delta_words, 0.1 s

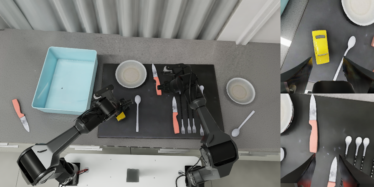R 174 832 370, -8 95 30, 99 4 13, 45. L -70 823 260, 12 95 29, 90 -23 38, 59. Camera 921, 3 93 38, 100 -3 0

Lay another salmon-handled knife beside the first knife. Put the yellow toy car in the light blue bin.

R left 41 up 4 away 25 tipaway 1 ccw 2 open 1 L left 15 down 1 near 3 tipleft 3 open 1
